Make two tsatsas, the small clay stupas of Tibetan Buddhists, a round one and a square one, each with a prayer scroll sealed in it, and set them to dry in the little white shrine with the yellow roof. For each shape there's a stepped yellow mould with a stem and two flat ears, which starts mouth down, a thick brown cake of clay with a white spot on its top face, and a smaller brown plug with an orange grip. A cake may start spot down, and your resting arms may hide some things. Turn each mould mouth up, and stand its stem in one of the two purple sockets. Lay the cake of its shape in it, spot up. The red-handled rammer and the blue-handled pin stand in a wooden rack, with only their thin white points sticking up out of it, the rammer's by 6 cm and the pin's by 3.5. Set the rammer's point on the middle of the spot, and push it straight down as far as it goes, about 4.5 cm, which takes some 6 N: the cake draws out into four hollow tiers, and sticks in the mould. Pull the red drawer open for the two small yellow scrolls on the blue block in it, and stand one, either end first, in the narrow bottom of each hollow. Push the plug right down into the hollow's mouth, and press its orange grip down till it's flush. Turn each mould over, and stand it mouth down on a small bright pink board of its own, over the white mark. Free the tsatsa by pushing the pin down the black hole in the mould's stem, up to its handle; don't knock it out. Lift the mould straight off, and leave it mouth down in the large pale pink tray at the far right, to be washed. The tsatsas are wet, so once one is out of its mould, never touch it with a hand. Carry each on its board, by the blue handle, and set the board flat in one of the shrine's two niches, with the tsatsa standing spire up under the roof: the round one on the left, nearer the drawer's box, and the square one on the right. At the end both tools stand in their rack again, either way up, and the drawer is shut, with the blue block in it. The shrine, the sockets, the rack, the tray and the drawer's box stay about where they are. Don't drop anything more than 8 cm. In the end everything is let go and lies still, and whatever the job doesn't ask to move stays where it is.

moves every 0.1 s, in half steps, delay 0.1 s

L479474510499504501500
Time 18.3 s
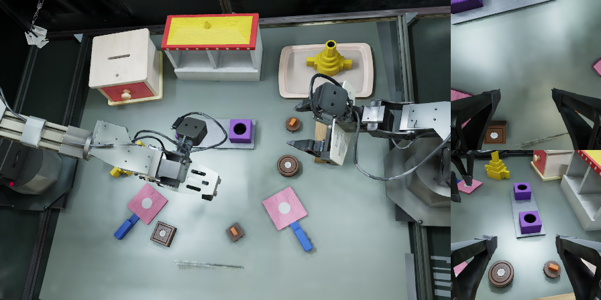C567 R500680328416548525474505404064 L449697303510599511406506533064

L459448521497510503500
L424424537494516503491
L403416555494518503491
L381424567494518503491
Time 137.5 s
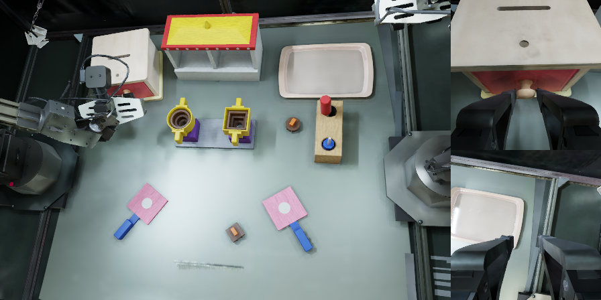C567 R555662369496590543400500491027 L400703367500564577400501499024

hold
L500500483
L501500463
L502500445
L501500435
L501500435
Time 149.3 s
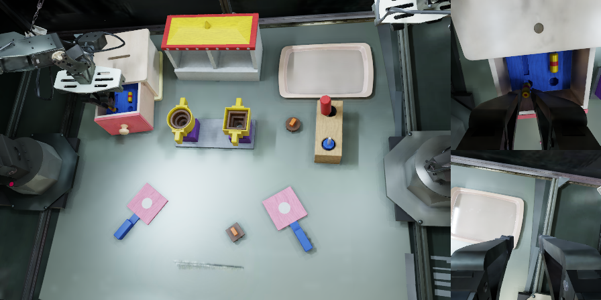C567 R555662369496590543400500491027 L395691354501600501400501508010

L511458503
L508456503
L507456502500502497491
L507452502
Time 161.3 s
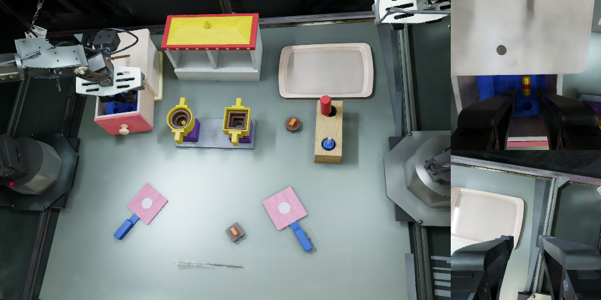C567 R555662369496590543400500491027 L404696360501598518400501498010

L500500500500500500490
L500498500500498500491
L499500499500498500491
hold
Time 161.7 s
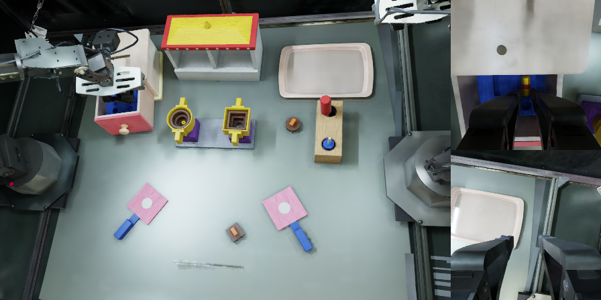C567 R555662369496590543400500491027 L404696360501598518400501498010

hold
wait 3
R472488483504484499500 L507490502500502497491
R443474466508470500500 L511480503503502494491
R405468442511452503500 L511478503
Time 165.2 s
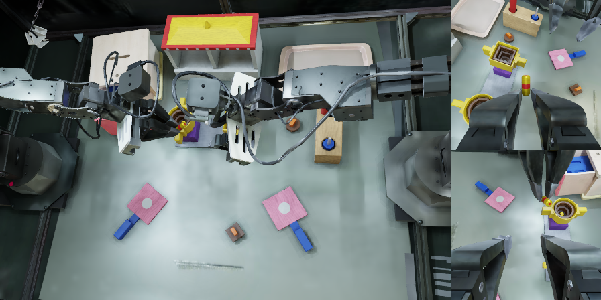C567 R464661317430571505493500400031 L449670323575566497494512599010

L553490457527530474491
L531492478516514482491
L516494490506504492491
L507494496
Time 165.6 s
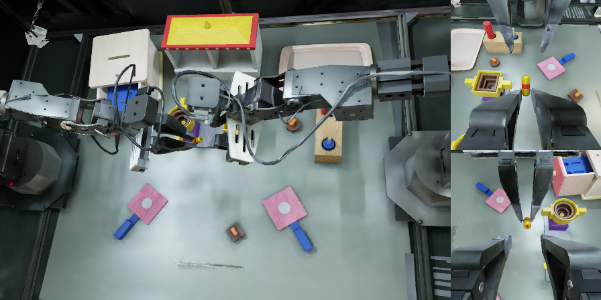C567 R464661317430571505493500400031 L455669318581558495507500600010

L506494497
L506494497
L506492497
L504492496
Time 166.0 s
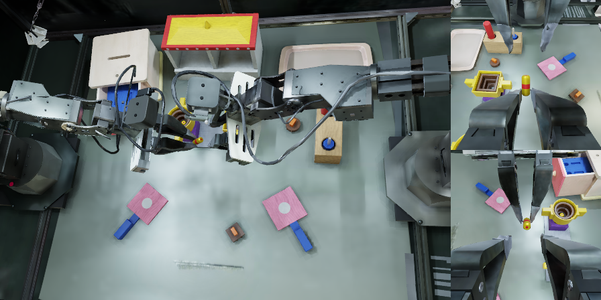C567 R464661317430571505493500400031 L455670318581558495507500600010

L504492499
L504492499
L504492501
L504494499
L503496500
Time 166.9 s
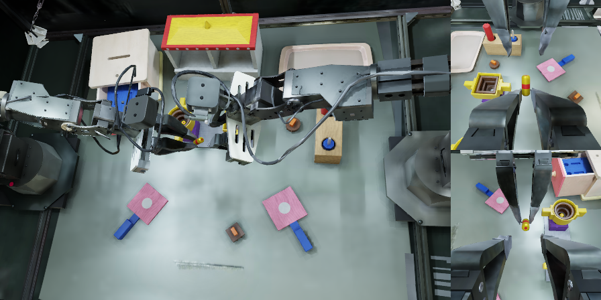C567 R463661317430571505493500400031 L455669317582557494507499600010

hold
R496506501
R490510501
R484516501
R480520502
R484518501
R487516501
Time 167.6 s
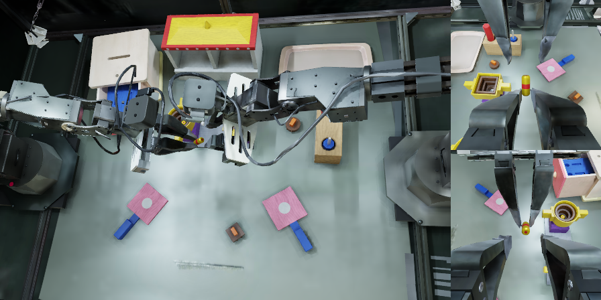C567 R461663318429571505493500400031 L455669317582557494507500600010

R487518501
R486518503
R489516500
R489514500
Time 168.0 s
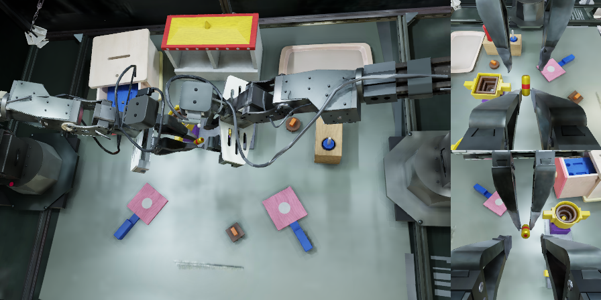C567 R460664318429571505493500400031 L455669317582557494507499600010

R489514503
R490512501
R494510500
R497508500
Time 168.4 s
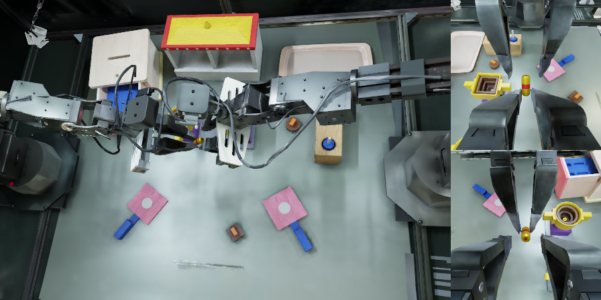C567 R458665318429571505493500400031 L455669317582557494507499600010

R497508500
R499508501
R497508500
R497506500
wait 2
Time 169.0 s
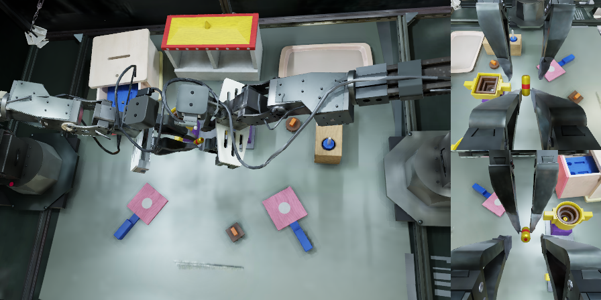C567 R458666318430571505493500400031 L455669317582557494507500600010

hold
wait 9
R500500500500498500470
R501500499500498500469
R501500501500500500483
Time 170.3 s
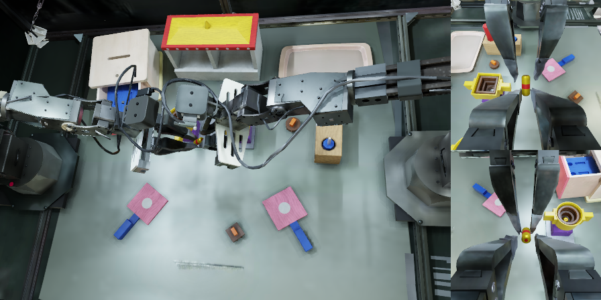C567 R458666318430571505493500400010 L455669317582557494507500600010

R501500501500500500491
R501500501500500500491
R501500501500500500491
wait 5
L500500500501500499515
L500500500501500499515
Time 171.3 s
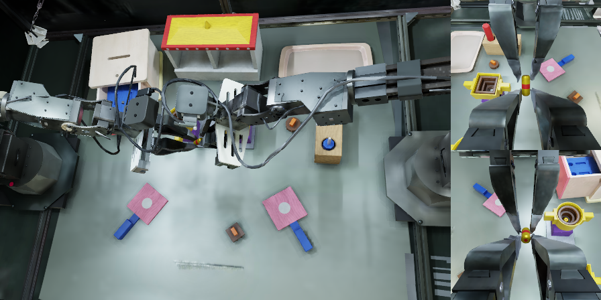C567 R458666318430571505493500400010 L455669317582557494507499600012

L500500500500502500512
hold
hold
hold
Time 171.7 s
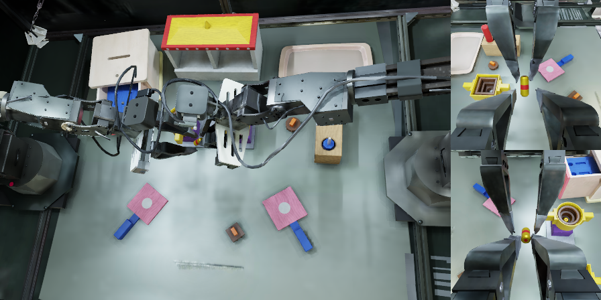C567 R458666318430571505493500400010 L455669317582557493508499600024

hold
R516486499 L484516504
R527474496 L470532507
R532470508499504487491 L445520517493494498500
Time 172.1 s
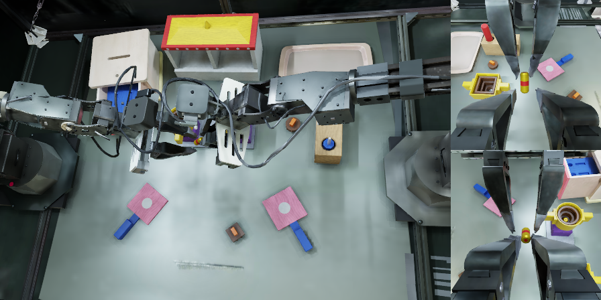C567 R459664317429570504494500400010 L454670317582557493509499600024

R524486510499504487491 L449508519490494498500
R517482520497506483491 L439494529483492497500
R508482517497506489491 L449500522484494498500
R513494540496512467491 L426480544473482504500
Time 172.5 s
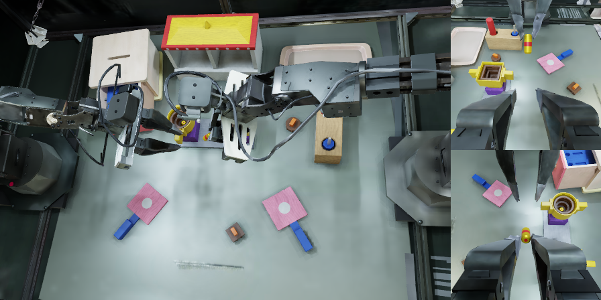C567 R464662319437577505492500400010 L445669321584554492507504600024

R519508560494518448491 L401464565463474511500
R527528580490522432491 L380462588469464519500
R531540584489524428491 L370476595473458529500
R530564577486522428491 L370492590481450538500
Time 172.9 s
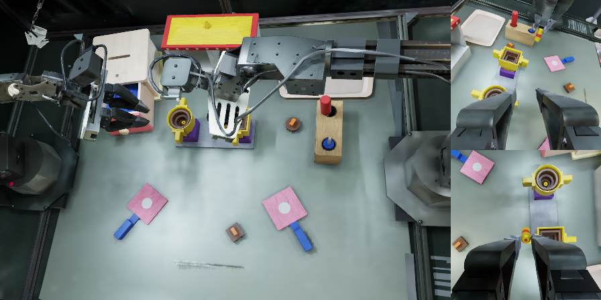C567 R468665331469595506481500402010 L426661334580560498483526595024

R528584570484522429491 L377496588485444545500
R516586543489516455491 L391492583492442547500
R509580524496510479491 L398492579495440547500
R501546507499504493491 L407494573501440547500
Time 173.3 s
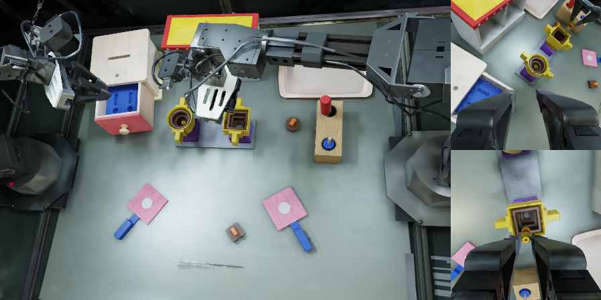C567 R471679340499600501472501404010 L406661349557580518442524578024

R506526500 L415496568502438545500
R506510500 L435498554506448541500
R507506499 L453500540508460537500
R507508499 L478500521507480524500
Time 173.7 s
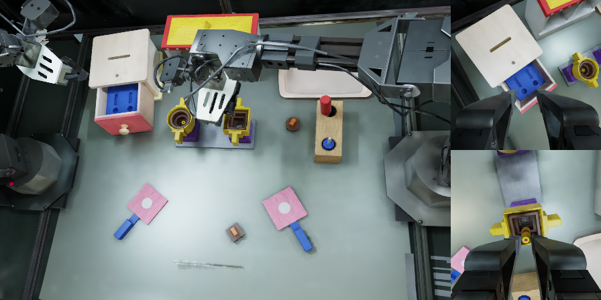C567 R471682340500600501472501404010 L392660359527590535414506551024

R507506499 L493502510504494513500
R506506500
R503504500 L504502501
hold
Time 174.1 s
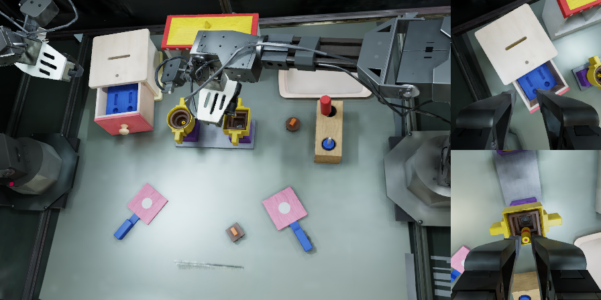C567 R471683340500600501472501404010 L391659361522590538412501548024

L504502499
hold
hold
hold
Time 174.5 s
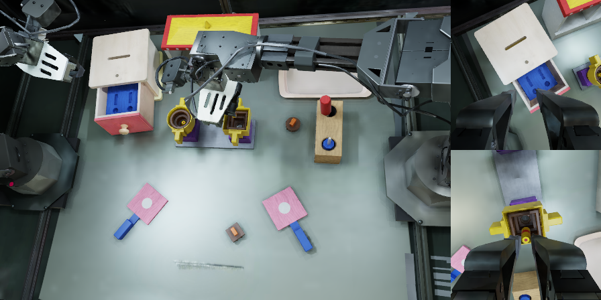C567 R471683339501600501472501404010 L391660360521590537413500549024

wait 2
R501500499499502499491
R504502499499502496491
R503508500
R499514499
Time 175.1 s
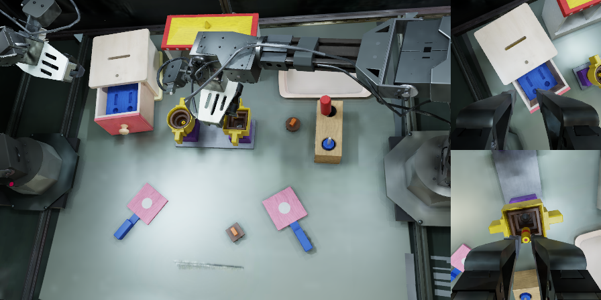C567 R472683339503600500471501404010 L391660360521590537413500549024

R499518501
R500522500
R500524500
R499524501
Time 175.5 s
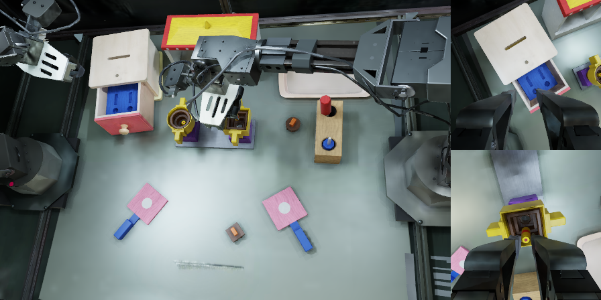C567 R472687339503600500471501404010 L391660360521590537413500549024

R499522501
R497520500
R500520500
R500518500
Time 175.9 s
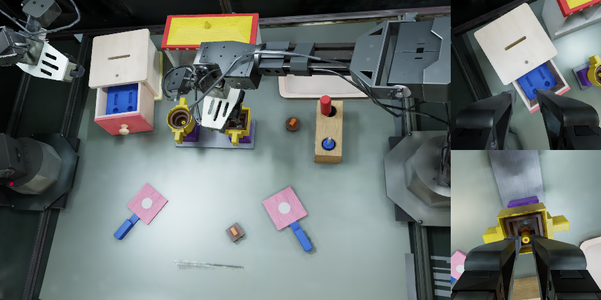C567 R472691339503600500471501404010 L391660360521590537413500549024

R499516501
R497514500
R499514501
R497514500
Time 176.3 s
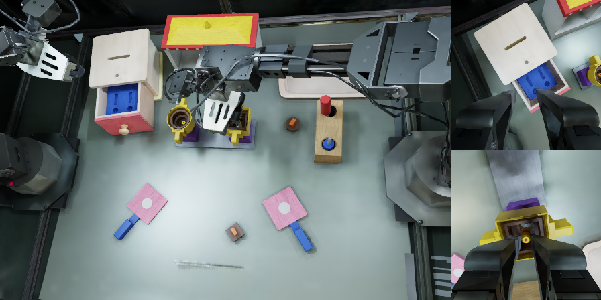C567 R472693339503600500471501404010 L391660360521590537413500549024

R499508501
R497504500
hold
hold
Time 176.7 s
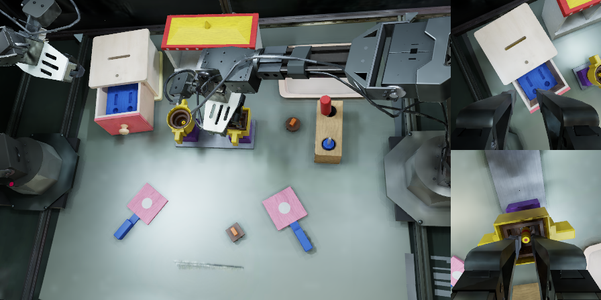C567 R472694339503600500471501404010 L391660360521590537413500549024

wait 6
R500498500500500500514
R500500500500502500507
hold
hold
hold
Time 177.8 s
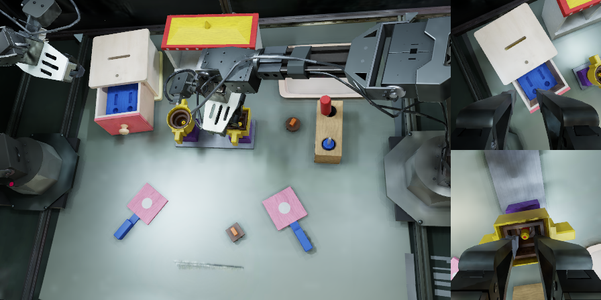C567 R472694339503600500470501405016 L391660360521590537413500549024

hold
R497490500500500503500 L508500473510488496508
R491480503501500504500 L515498447517474492508
R491476503 L524524407527466491511
R493474504 L523548389534460492508
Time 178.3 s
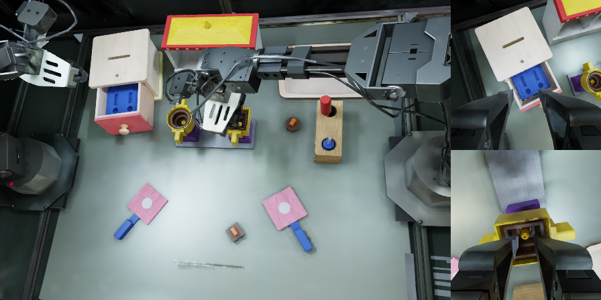C567 R472694339503600500470501405016 L395659352520585548406504533034

R490470504501500507500 L523578391538460499510
R489464505501500507500 L517596406540460504506
R487458504501500507500 L508616439537462503500
R489454503501500507500 L502630462532466505500
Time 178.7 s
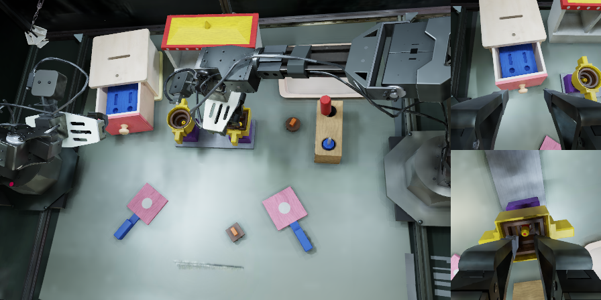C567 R472693339504600500470501405016 L401674333509573568400504509043

R491454503501500507500 L496626504524478507500
R491456503503498506500 L490614532515488507500
R494458503501498504500 L485592553508494506500
R496458501 L482576565506494506500
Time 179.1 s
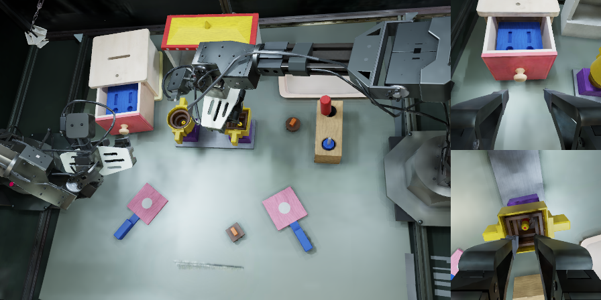C567 R473689339505600499470501405016 L402695334502566575400503500043

R508438506503508509500 L482552570504496504500
R521418510505514514500 L480534572
R556404518510528521500 L480518575
R587404524511538526500 L480508575
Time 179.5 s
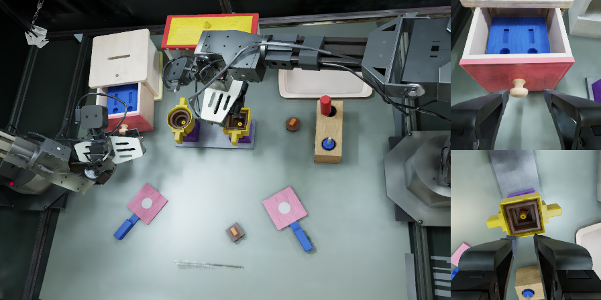C567 R477679340500600501462501407016 L402702344501566575400503499043

R611418529514546529500 L479502573
R623434532515550527500 L477498575
R628450532519550526500 L479496573
R631462532521550524500 L479496573
